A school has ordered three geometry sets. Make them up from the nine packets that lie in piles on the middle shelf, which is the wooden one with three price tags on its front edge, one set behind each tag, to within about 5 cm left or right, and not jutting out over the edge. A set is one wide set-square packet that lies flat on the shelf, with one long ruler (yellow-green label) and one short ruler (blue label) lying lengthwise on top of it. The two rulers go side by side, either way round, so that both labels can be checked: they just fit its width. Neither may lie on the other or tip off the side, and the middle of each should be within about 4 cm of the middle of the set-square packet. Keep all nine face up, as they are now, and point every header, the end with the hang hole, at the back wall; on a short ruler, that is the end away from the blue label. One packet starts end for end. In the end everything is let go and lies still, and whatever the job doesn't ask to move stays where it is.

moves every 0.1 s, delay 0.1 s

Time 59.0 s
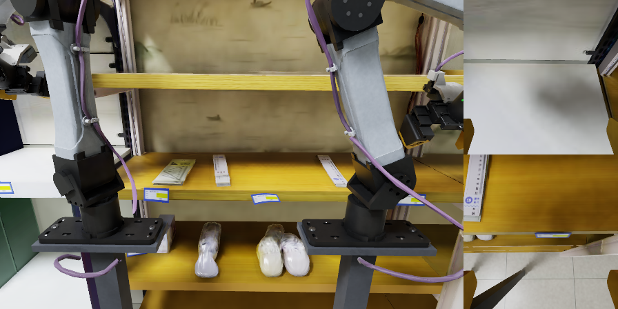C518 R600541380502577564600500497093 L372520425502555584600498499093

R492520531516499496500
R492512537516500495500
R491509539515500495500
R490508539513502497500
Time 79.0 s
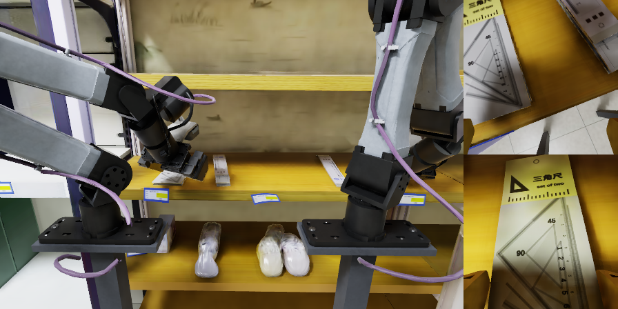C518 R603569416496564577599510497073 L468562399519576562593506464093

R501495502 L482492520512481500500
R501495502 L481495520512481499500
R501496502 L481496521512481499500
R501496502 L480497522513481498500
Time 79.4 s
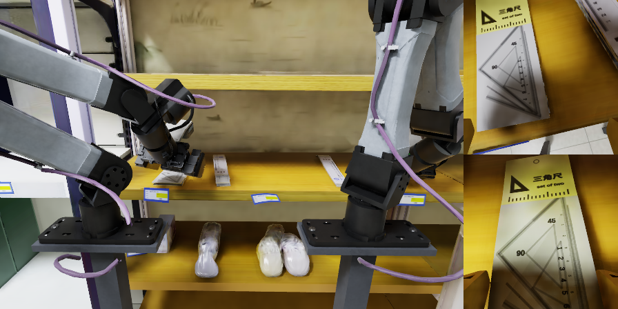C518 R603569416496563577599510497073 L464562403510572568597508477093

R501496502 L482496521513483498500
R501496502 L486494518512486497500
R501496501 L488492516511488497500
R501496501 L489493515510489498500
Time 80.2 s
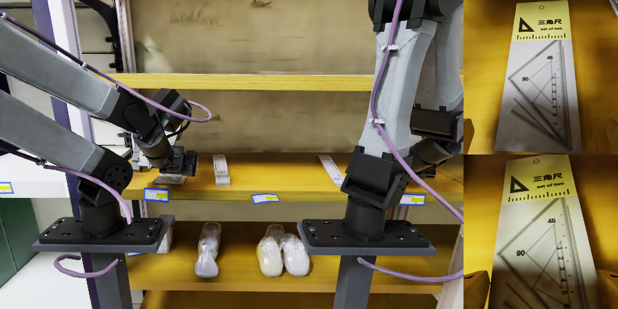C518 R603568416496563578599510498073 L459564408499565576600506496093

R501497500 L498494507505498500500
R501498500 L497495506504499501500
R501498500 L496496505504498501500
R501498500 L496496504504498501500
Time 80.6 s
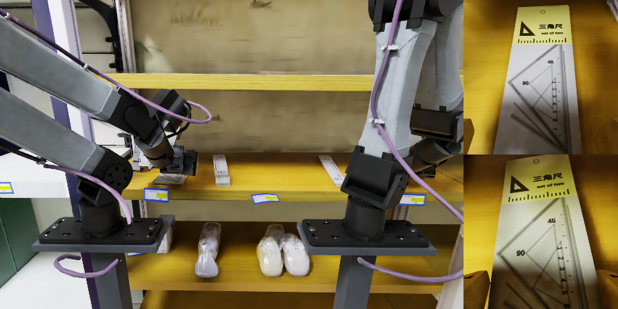C518 R603568416496562578599510498073 L459564409499564577600505497093

R501498500 L497497504503499501500
R501498500 L497497504503499501500
R501498500 L497496504503498501500
R501498500 L497496504503498501500
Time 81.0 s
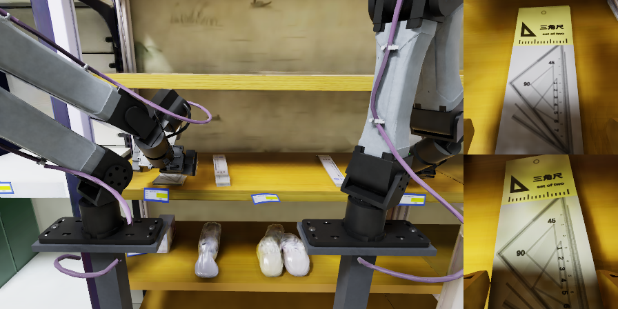C518 R603568416496562578599510498073 L459564410499564577600505496093

R501498500 L497497504503498501500
L498496504503498500500
R501498500 L498496504504498500500
L498495504504498500500
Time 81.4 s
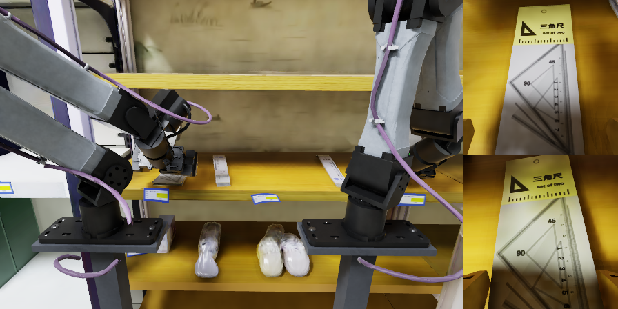C518 R603568416495562578599510498073 L459564410499564577600506496093

L497496504504498500500
L497496504504498501500
L497496503503498501500
L497496504503498501500
L497496504503498500500
L497496503503498501500
L498495504503498500500
L497496504503498500500
L497496504503498501500
L497496504503498501500
L497496504503498500500
L498495504504498500500
L498495504504498500500
L498495504504498500500
L497495504504498500500
L497495504504498500500
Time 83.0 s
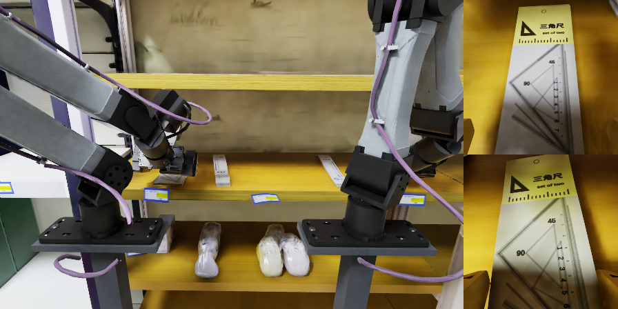C518 R603568416496562578600509498073 L459564410499564577600506496093

L497497503503498501500
L497497502502498501500
L497497502502498501500
L497496503503498501500
L496497503503498501500
L496497503503498501500
L497497503503498501500
L496497502502498501500
L496497502502498501500
L497497502502498501500
L496498502502498502500
L496497502502498502500
L496496503503498501500
L496497502503498501500
L497497502502498501500
L496498502502498502500
L496497502502498502500
L496496503503498501500
L496496503503498501500
L496497502502498501500
L496498502502498502500
L496498502502498502500
L496497502502498501500
R500502500 L497503509503498501500
R500505500 L497510516502498500500
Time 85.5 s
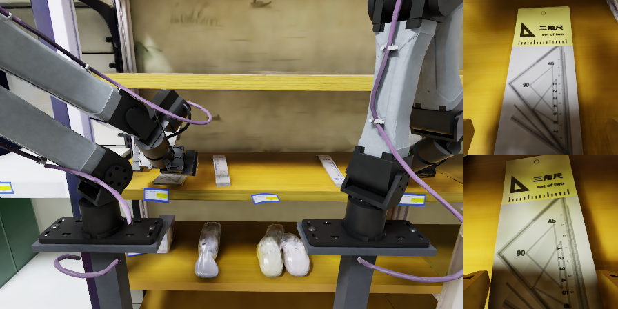C518 R603568416496562578600509498073 L459564410500563578600505497093

R500507500 L497514517
R500508500 L500511516503500499500
R500508500500500500517 L506503514506502497500
R500508500500500500517 L506501512506502497500
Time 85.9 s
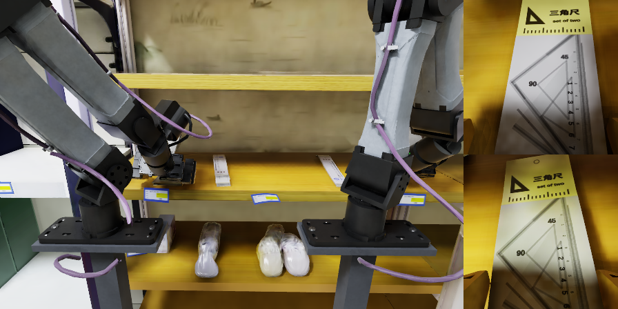C518 R603568416496562578600509498076 L457570413495565575600508499093

R500508500500500500511 L504504508504501498500
R500508500 L502507505503501499500
R502493501500500499500 L500507502
R505477501501500498500 L498506499
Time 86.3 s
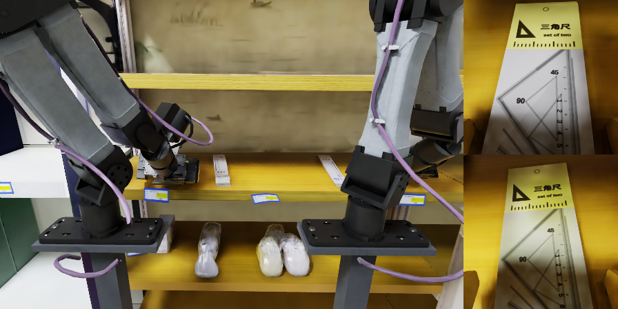C518 R604568417496562579600509498089 L459571416498561579600505499093

R506472502502500497500 L496506497
R495474491501499498500 L496506496
R480485477500499502500 L496506496498500502500
R470494468498498505500 L496506496498500502500
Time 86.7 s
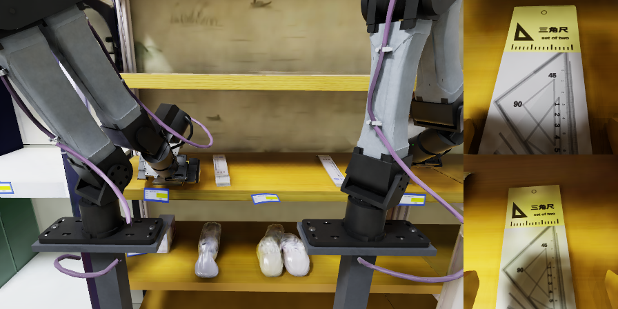C518 R605561417499559581600504498089 L459571416499560580600504499093

R458502468496500504495 L498506496498500502491
R450506473494501503495 L501506496498500502491
R448506477494503501500 L503506496498500502495
R451508484493506498492 L503506496497500503493
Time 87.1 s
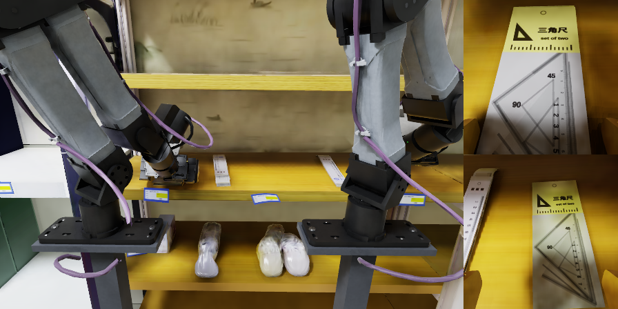C518 R595557410500558582600502499085 L460571416499560580600503499085

R454513488492509497492 L502506496497499503493
R464516489492510498500 L501506496497499503495
R470519490492513498494 L499505496497499502500
R477521491491516497494 L499505496496499501500
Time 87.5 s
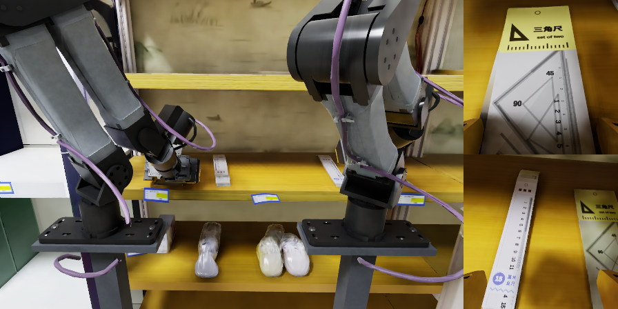C518 R578556409502557582600493502076 L461571416499559580600504499078

R481521491491515497500 L498506496496500500500
R492521493492518497500 L498506496496500500490
R502520495493519497500 L499506496496500500490
R505520496494518496500 L499505496496500501494
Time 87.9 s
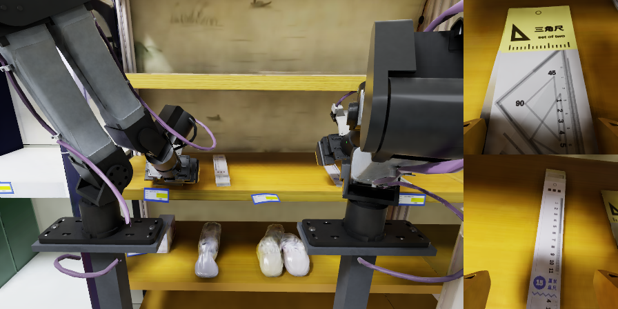C518 R566558410504559581600491502072 L461571416499559581600504499074

R510513497497516496500 L499505496496500501494
R513509501500515496500 L499505496496500501494
R513506505502513496500 L500506496496500501504
R510505507502510496500 L500506496496500500500
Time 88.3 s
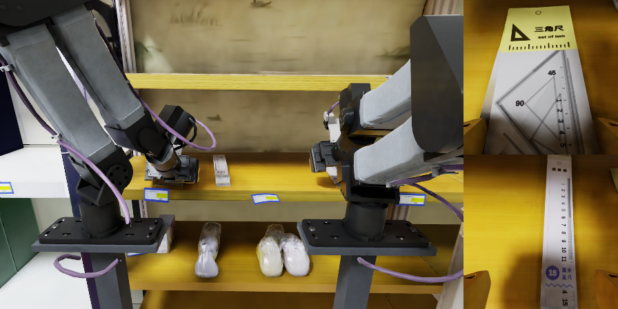C518 R563563410510563577599490496072 L461571416499559581600504499073

R509503508503508496500 L499505496496500500500
R510499508504508496500 L499505496496500501500
R510498506505507496500 L499505496496500501500
R511497504505507497500 L499505496496500501500
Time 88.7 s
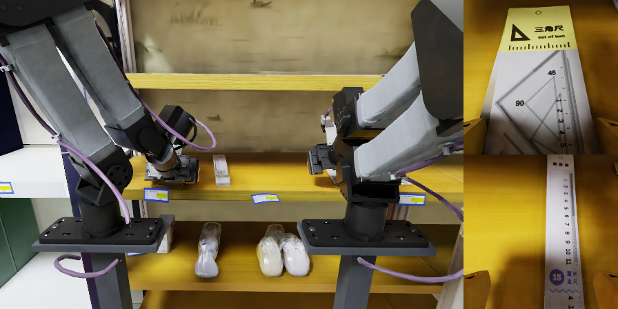C518 R563564411511564576599489494072 L461571416499559581600503499073

R511498502504507497500 L498502496496500501500
R510498501503506497500 L499499496496500501500
R510498501503506497500 L499499496496500501500
R510499500502506497500 L500500497497500501500
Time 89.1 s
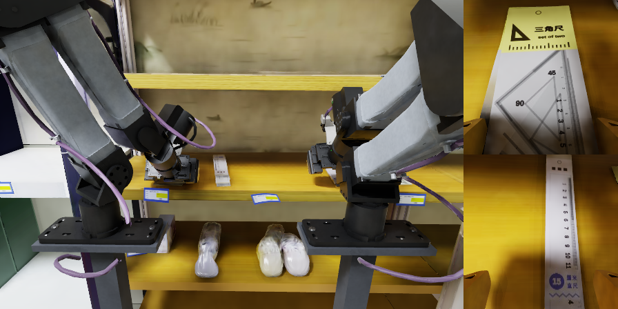C518 R563564412512563577599490493072 L461571416499560580600503499073

R510499501502506497500
R510499501502506497500
R510499501503506496500
R510499501503506496500
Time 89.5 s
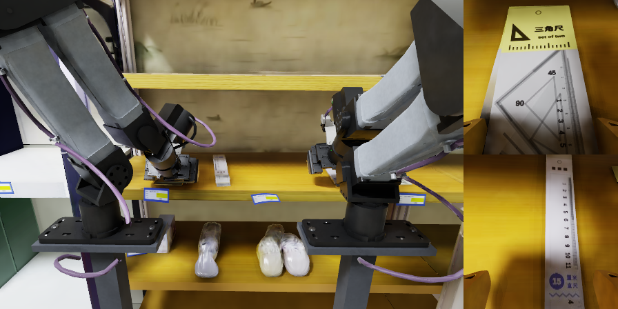C518 R563564412512563577599490493072 L461571416499561579600503499073

R510499500502506497500
R510499500502506497500 L499501498
R509499500502506497500 L499501499
R509499500502506497500 L499501499
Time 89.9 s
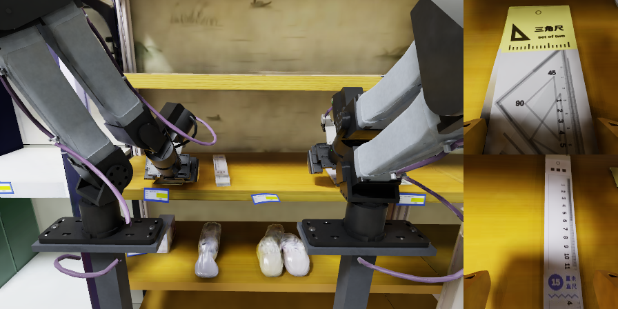C518 R563564412512563577599489493072 L461570416498561579600504499073

R509499500502506497500
R509499500502505497500 L499501499
R509499500502505497500
R509499500502505497500
R509499500502505497500
R509499500502505497500
R509499500502505497500
R508500500502505497500
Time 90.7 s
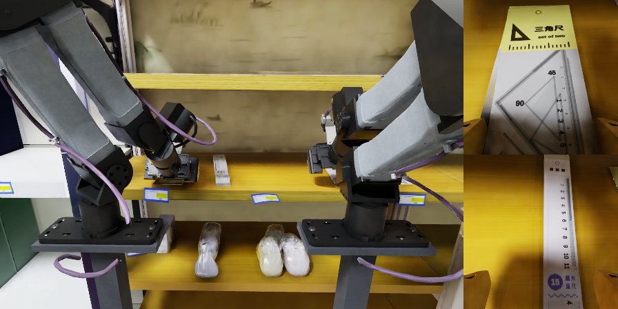C518 R563564412513563577599489492072 L461570416498562579600504499073

R506500500501504497500
R504499501501503498500
R503498501
R502498501
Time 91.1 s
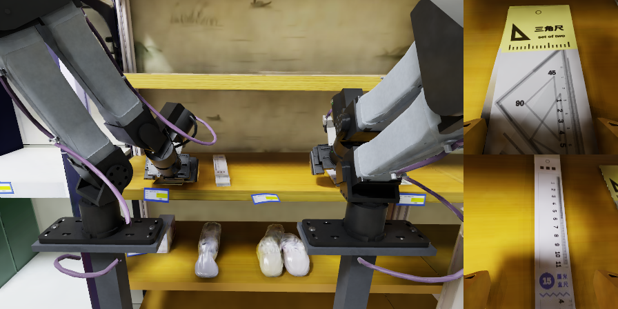C518 R565564412517562577598487489072 L461570416498562579600504499073

R501498501
hold
R501498501
hold
R502503509501502501505
R502507515501503501505
R502507515501503501500
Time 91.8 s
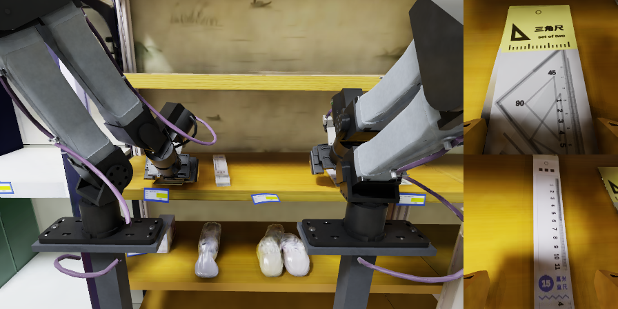C518 R565565412517563576598487488075 L461570416498562579600504499073

R502503515504503501500
R502498516507502500500
R502500514506502500500
R501502510505501500500
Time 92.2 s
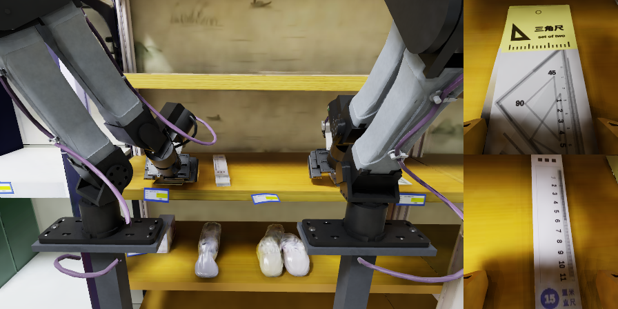C518 R566569415518564574598488486076 L461570416498562579600504499073

R501501506504501500500
R501503503
R501506502
R500507501
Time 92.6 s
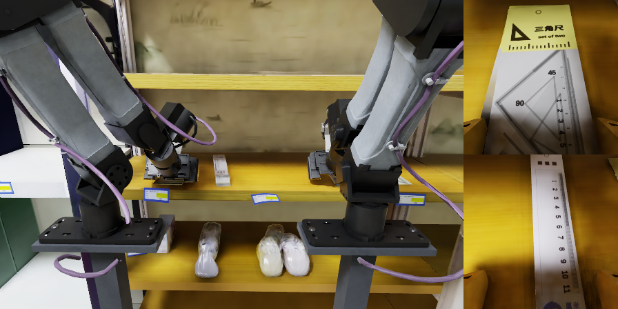C518 R566570417519562576598489485076 L461570416498562579600504499073

R500507499
R500506497
R500506496
R500507495497500499500
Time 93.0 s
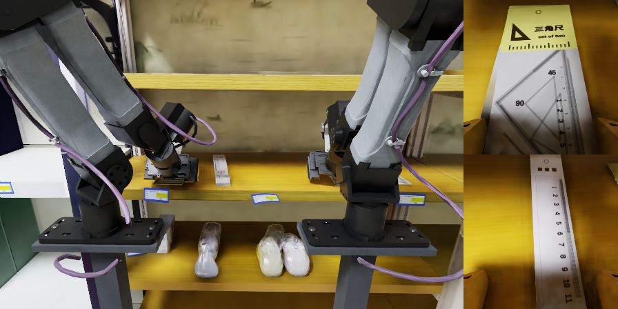C518 R566570419519560578598489485076 L461570416498562579600504499073

R500507495497500499460
R500507495497500499460
R500506496497500499472
R500506496497500500492
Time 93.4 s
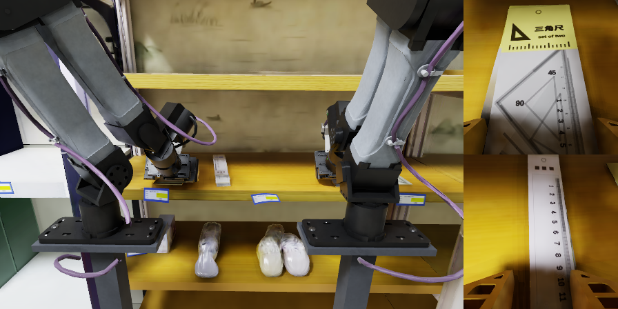C518 R566570419519560578598489484035 L461570416498562579600504499073

R499506496
R499506496497499500500
R499506496497499500500
R499506496497499500500
R498506496497499500500
R498507496497499500500
R499504496497500500500
R499501496497500500500
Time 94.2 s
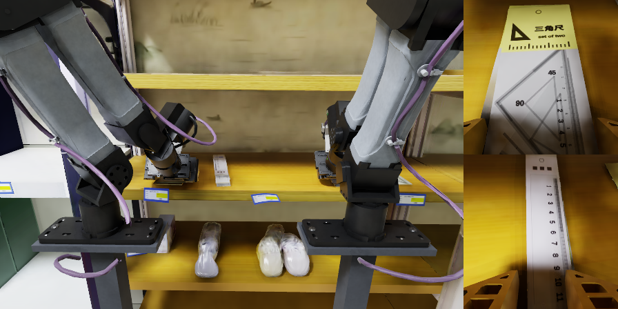C518 R567570419520560578598489484030 L461570416498562579600504499073

R499501496497499500500
R499502496497500500500
R499502497
R499501497
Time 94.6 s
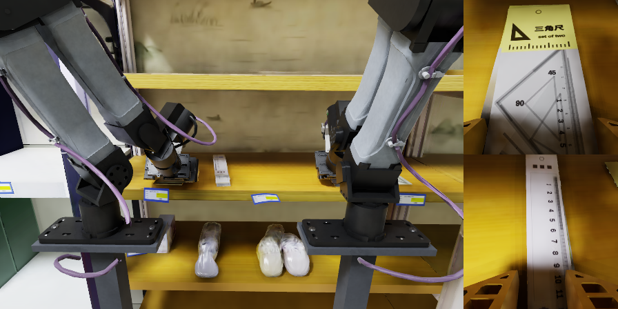C518 R566570418520560577598489484030 L461570416498562579600504499073

R499501497
R499502497
R499502498
R499502498
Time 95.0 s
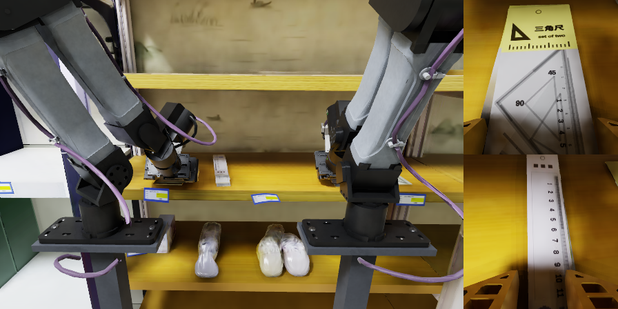C518 R566570418519561577598489484030 L461570416498562579600504499073

R500501498
R500502498
R500502498
R500501498
R500502498
R500502498
R500501498
R500501498
R500501498
R500501498
R500501498
R500502498
R500502499
hold
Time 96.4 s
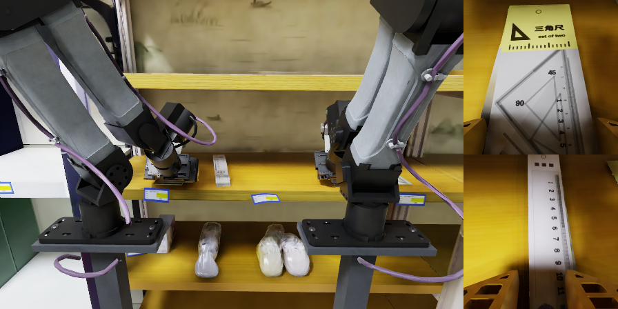C518 R566570418519561577598488485030 L461570416498562579600504499073

hold
R500501500499500500540
R501501500499500500540
R501500500499500500531
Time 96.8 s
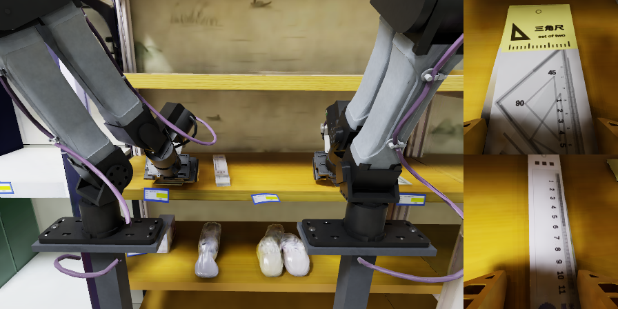C518 R566570418520561577598488484058 L461570416498562579600504499073

R500502499498499500510
R499502499498499500506
R499502499
R500502499
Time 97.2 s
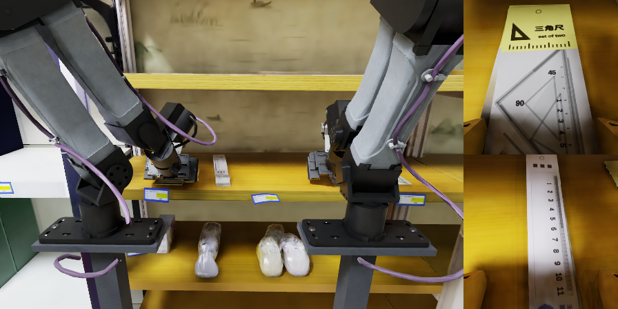C518 R566570418520561577598488484079 L461570416498562579600504499073

R499502499
R499497499
R500492499
R498494499499500501500
R497496501500501502500
R497500503
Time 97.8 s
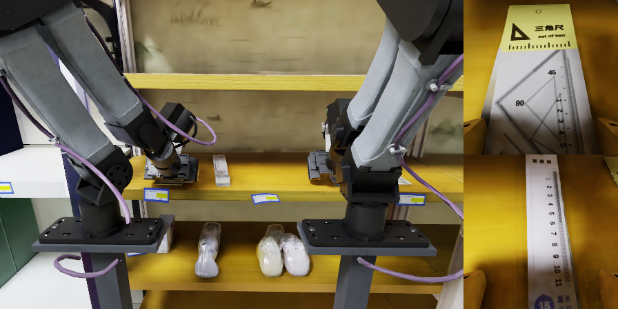C518 R566570416520563575598488484079 L461570416498562579600504499073

R499502505
R501502506
R501501507
R501504505
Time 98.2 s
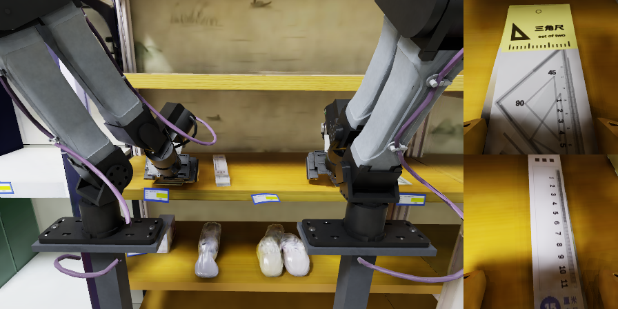C518 R565570417519562576598490483079 L461570416498562579600504499073

R501506503
R501505501
R500505498
R500507495
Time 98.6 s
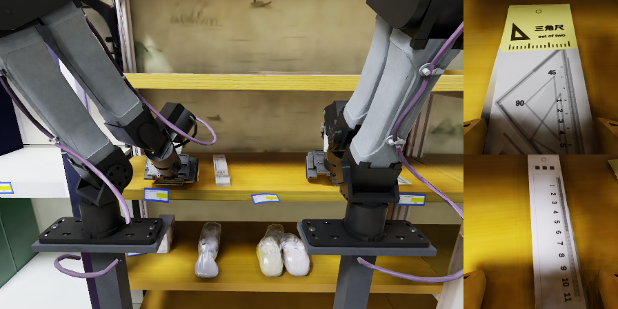C518 R565570419519561577598492482079 L461570416498562579600504499073

R501507495
R501507495498499499460
R501507495498499499460
R500507495498499499469
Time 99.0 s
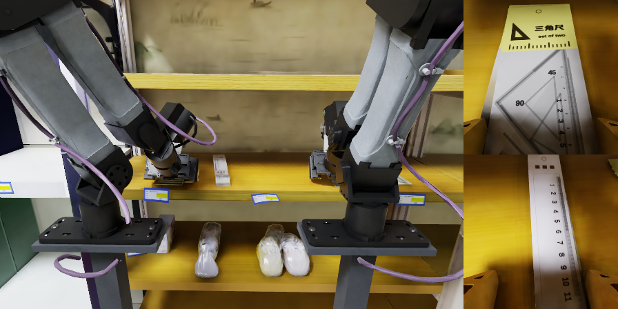C518 R565571419519561577598491482050 L461570416498562579600504499073

R500506496498499499490
R500506496498499499494
R500506496
R500506496
